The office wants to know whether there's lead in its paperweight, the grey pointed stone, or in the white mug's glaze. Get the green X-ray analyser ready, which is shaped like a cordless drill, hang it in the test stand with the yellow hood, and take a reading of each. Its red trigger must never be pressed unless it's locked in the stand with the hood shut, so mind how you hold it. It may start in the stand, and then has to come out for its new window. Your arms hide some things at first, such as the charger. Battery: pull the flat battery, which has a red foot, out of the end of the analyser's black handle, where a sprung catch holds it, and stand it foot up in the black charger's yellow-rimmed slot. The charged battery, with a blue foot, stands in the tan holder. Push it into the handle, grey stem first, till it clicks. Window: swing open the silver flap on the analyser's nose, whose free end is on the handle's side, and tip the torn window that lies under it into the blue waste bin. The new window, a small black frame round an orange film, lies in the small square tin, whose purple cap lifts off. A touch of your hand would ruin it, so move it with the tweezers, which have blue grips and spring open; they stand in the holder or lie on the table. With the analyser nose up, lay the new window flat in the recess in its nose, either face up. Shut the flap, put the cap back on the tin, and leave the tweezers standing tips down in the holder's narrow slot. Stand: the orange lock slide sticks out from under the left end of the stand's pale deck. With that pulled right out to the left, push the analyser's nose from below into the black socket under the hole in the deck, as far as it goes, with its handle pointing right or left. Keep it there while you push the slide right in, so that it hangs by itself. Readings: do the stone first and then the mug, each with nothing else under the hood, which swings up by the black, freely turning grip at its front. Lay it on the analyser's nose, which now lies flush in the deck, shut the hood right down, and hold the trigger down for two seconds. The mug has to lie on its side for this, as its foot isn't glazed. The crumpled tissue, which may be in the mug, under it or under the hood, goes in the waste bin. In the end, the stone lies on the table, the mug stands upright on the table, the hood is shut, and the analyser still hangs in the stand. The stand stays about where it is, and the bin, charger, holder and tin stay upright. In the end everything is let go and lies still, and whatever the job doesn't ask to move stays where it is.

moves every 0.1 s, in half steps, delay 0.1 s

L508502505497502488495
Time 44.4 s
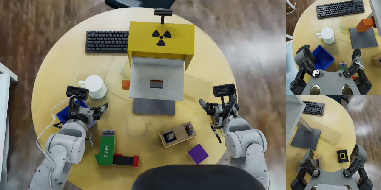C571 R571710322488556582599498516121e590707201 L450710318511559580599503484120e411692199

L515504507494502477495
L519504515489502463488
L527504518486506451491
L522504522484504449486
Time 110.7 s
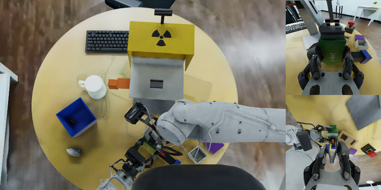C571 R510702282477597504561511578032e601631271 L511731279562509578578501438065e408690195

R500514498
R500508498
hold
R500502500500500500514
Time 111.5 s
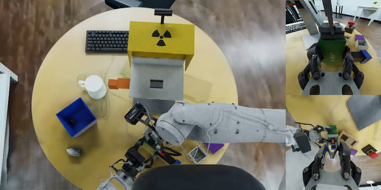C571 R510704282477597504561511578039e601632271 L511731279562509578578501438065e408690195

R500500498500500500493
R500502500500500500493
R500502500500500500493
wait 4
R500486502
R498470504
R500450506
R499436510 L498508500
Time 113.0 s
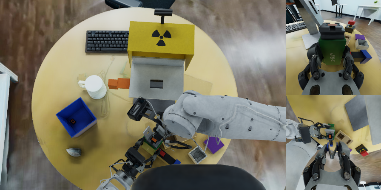C571 R517696287474597504544508589035e608629267 L511731279562510578578501438065e408690195

R590574529508446501500e561520461 L502496500
R585580519508446499500 L502494500
R579588510504446500500 L502494500
R576590506502444500500 L502494500
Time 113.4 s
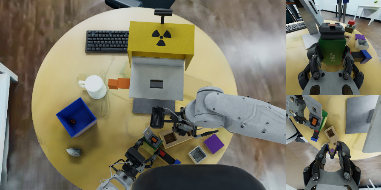C571 R534712292473596498502502600035e618634260 L511732279562510578578501438065e408690195

R574586506502448498500 L502494500
R570580503502450498500 L502494500
R550556502500466498500e513534487 L502496500
R532536500500482498500
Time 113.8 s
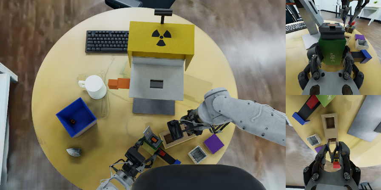C571 R548728293476597491466501594035e623640256 L511731279562510578578501438065e408690195

R510514503502490500500
R504504502
R500498504
R500496504
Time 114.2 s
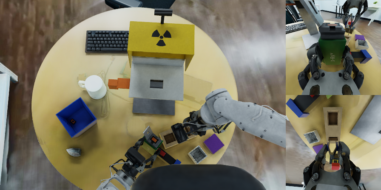C571 R549730293477597490462500593035e623643255 L511731279562509578578501438065e408690195

R500496504
R500496504
R500498504
R500498504
R498496502
R498496502
R500498504
R500498502
R498496502
R502516504498500506500
R506534504495500510500
R510548501496502506500
R506550500
R502542500
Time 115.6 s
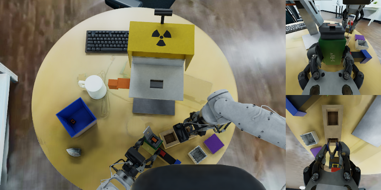C571 R550738293472595488462501593035e623647255 L511731279562509578578501438065e408690195

R498534502e489498511
R498516502500500500524e491490511
R504504502500500498524
R502500502502500500514
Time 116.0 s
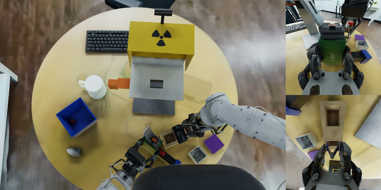C571 R550743293472595487462501593056e622648256 L511731279562509578578501438065e408690195

R500498504
hold
hold
hold
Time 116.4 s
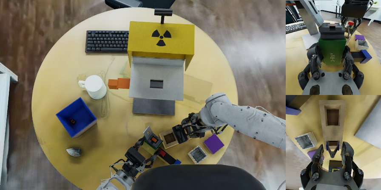C571 R550742293472595488462500593058e622647256 L511731279562509578578501438065e408690195

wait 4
R506482502
R512464505
R519454510
R525452512504500498500
R550488502513498493512e526474474
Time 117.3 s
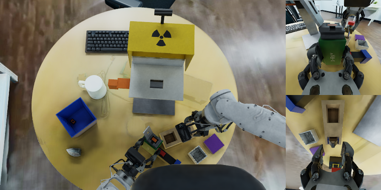C571 R554735294473596489462500593058e626644253 L511731279562509578578501438065e408690195

R569524491517496491512e535488459
R586546456511488485521
R585548434509480483515
R574538429501476484515
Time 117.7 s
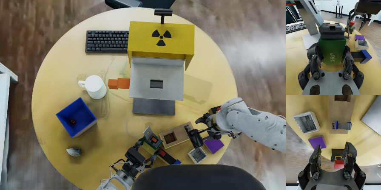C571 R570741289483599499453493588081e632642245 L511731279562509578578501438065e408690195

R565526439495478486508
R543514463497484490505e509482487
R528508474496490494500e502478498
R515500491498494496500
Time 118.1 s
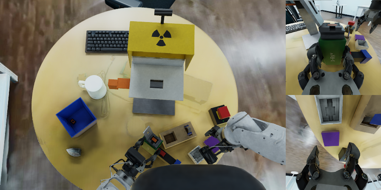C571 R580745280491599495442499582090e636642239 L511731279562509578578501438065e408690195

R504500496
hold
hold
R500516498
R500532498
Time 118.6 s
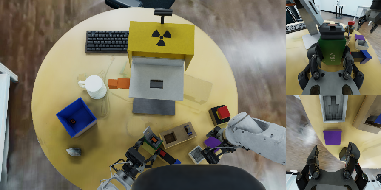C571 R580745280491599495442499581090e635640240 L511731279562509578578501438065e408690195

R502538498
R502534496e484492527
R502528496e484486529
R504520500
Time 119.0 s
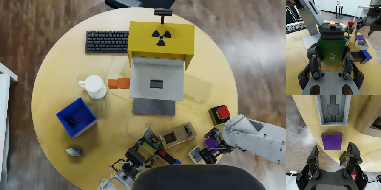C571 R580752280491599494442499581090e633641243 L511731279562509578578501438065e408690195

R502514502
R502514500
R502516496
R502516496e484488521
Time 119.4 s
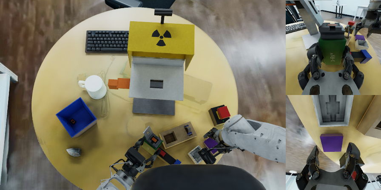C571 R580754280491599495442499581090e631640246 L511731279562509578578501438065e408690195

R500516498e482484525
R504508502
R504504500500500498460
R502502500500500500460
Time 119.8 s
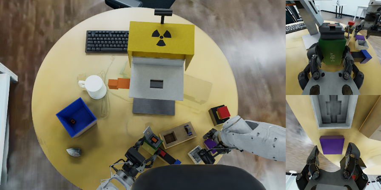C571 R580757280492600494442500581077e630639249 L511731279562509578578501438065e408690195

R500500500500500500463
R500500500500500500473
R502500500500500500473
R500500500500500500473
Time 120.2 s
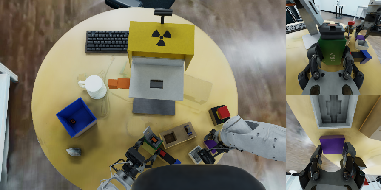C571 R580757280492599495441500581068e630638248 L511731279562509578578501438065e408690195

R502502500
R502502500
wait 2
R500478498
R500456498
R483436493504504502490
R467426485510508503490e518466469
R434446465506502502490e498472502
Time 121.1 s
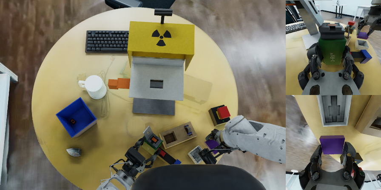C571 R577745278491600497444497583068e631635246 L511731279562509578578501438065e408690195

R416472449500494502490
R420494448494490500490
R435506457494492500490
R462518475496494500490
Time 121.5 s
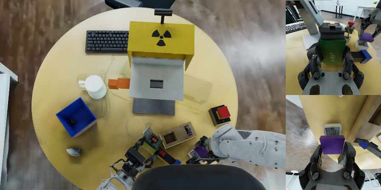C571 R562743269491600496442498581068e628633251 L511731279562509578578501438065e408690195

R485526487
R496530498
R498530498
R500526498
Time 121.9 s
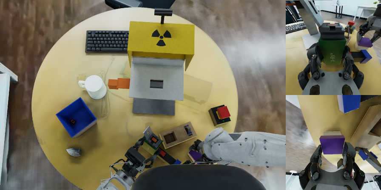C571 R560748268491599495441499580068e624635255 L511731279562509578578501438065e408690195

R500524498
R500514498
R500506498
hold
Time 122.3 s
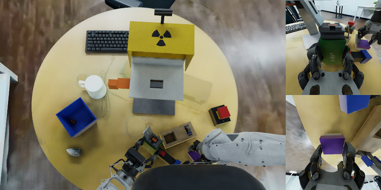C571 R560751268491599494440499580068e623637256 L511731279562509578578501438065e408690195

hold
R500502500500500500523
R500502500500500500523
R500500498500500500518
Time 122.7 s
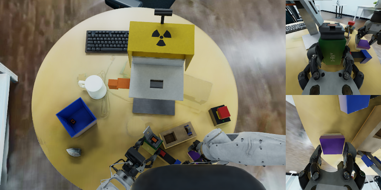C571 R560751268491599494441499580086e623637256 L511731279562509578578501438065e408690195

hold
hold
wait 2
R500476500
R500452500
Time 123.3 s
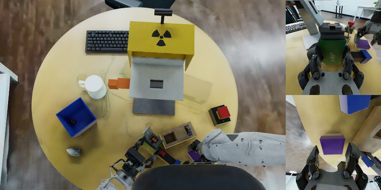C571 R560750267492599494440500580090e624636255 L511731279562509578578501438065e408690195

R475430506502516504492
R451418510501530508492
R424408522501542514482
R409404533501552516486e489482509
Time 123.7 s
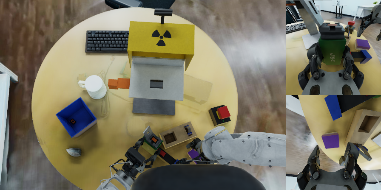C571 R552734268485599495460498591078e624631255 L511731279562509578578501438065e408690195

R402404543501552514479e476484522
R398408544497552516485
R400410549497552516479
R402410553497552514485
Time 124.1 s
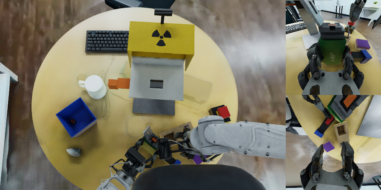C571 R532716277475597501500499600052e618627259 L511731279562509578578501438065e408690195

R398412552495552514478
R396414552495554514485e441498540
R394432552495554512483e433510543
R388450548493554514489
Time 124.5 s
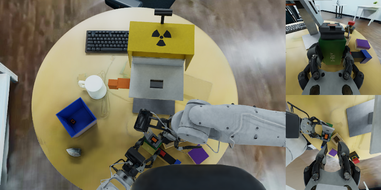C571 R511700288468594509541505591027e606625267 L511731279562509578578501438065e408690195

R405482537495542512493
R424506528497530510500
R466534503496516504500
R495548486
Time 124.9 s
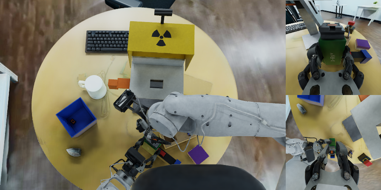C571 R497699293466593515561510578020e597628272 L511731279562509578578501438065e408690195

R533536466e533532490
R556514452e560522479
R563512443 L498496502
R563524441 L500492504
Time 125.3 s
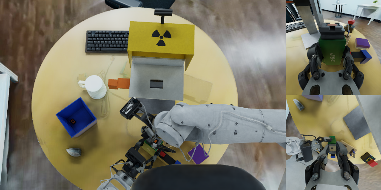C571 R505704286465592516562510578020e603633270 L511732279562511578578501437065e408690195

R546536453 L500492502
R531540468
R515536481
R507532488
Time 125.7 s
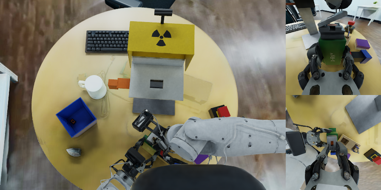C571 R512711279466593515561510578020e610635266 L511731279562510578578501438065e408690195

R500516494
R500506496
hold
hold
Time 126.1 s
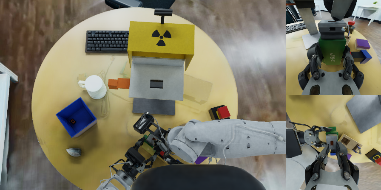C571 R513713279466593515562510578020e610636266 L511731279562509578578501438065e408690195

R502482500
R504462502
R495446516504498500500
R486444525508496501500
R458462553522488496509
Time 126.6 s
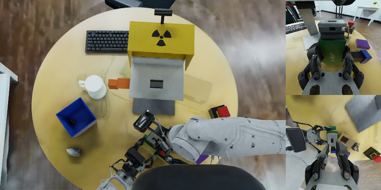C571 R512705280466593515560509579020e608632267 L511731279562509578578501438065e408690195

R436480579535482491509
R423490590539478487514e407484539
R419490594541478487510e403488533
R415492592539478487514 L493488514498494496490
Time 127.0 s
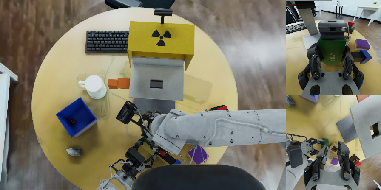C571 R498702298470588536548482586036e592628273 L511731279562509578578501438065e408690195

R417492594541478485510 L486474527499486490490
R418494598541480485514 L473462562501470486490
R418500596539480485510 L467462590503458484490
R417504594539482483512e398520500 L473480612507450486490
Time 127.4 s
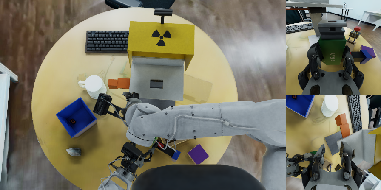C571 R480701318471578556530452583053e572626276 L506725291546505589589494454065e415694195

R417506592538484481508e392532494 L483500619509448491490
R424512572529490482506 L515522614508456499490
R433510563525496482500 L542538608506464506490
R453506543517498487500 L555534592503478510490
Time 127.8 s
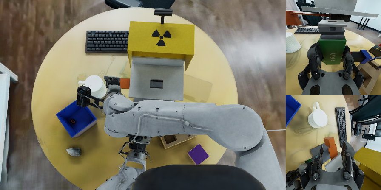C571 R465702335476567571515431571062e553630274 L507729314514499599599494486065e437702202

R468502526511500493500 L554520582503486512490e610504559
R487500513504500496500e486524495 L534508577501492508490e578496550
R496500502e502522502 L516504575
L502500558
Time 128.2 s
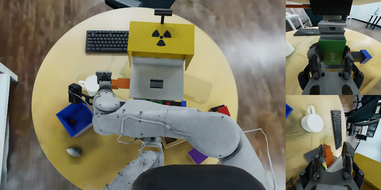C571 R461703338478564573512427567062e545634272 L514732329508499600600499492065e454703212

L503496540
L505496518
L503496508
L504498502
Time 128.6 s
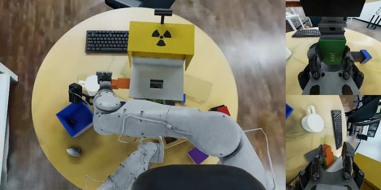C571 R461703338478564573512427568062e546635272 L514732334508499600600500492065e457702217

L502498502
L502496502
L502496502
L502496502
L502496502
L502496502
L502496500
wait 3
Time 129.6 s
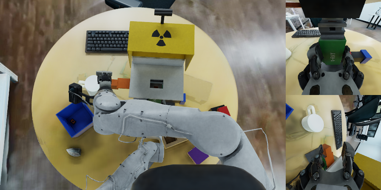C571 R461703338478564573512427568062e545636272 L514732334508499600600500492065e457702217

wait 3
R495512514 L502496498
R492526527 L500492498
R494530530 L500488498
R496528526 L500488498
R497514516e494530496 L502488498
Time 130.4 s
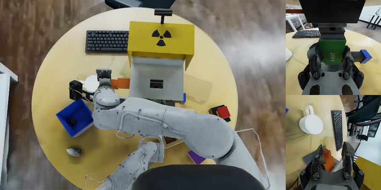C571 R460708343477564573512427568062e543640271 L514730334508499600600500492065e456703217

R500506506e502522500 L500490498
R498504498 L500496500
Le509502493
Le509502493
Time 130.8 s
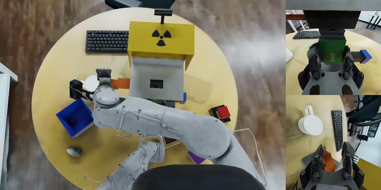C571 R459708343477564573512427568062e542642270 L514728334508498600600500492065e455703217

hold
hold
hold
hold
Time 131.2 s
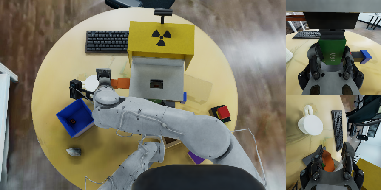C571 R460708343478564573512427568062e542642270 L514728334508499600600500492065e456703216

hold
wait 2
L500492500
L500482498
L500470500
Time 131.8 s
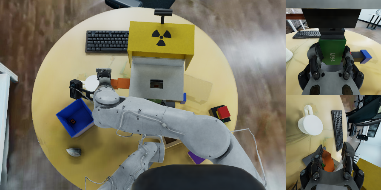C571 R460708344478564573512427568062e542642270 L514728334508500600600500492065e456703216

L500468498
L500472498
L500476498e503502488
L500486500e507502488
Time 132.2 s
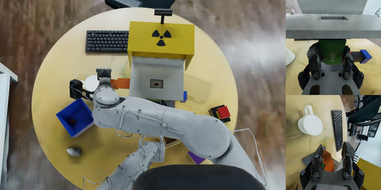C571 R460708344478564573512427568062e542642270 L514723334508499600600501492065e454703215

L500492500
L500494500
L500494500
L500494500
L502494500
L502494500
L500494500
L500496500
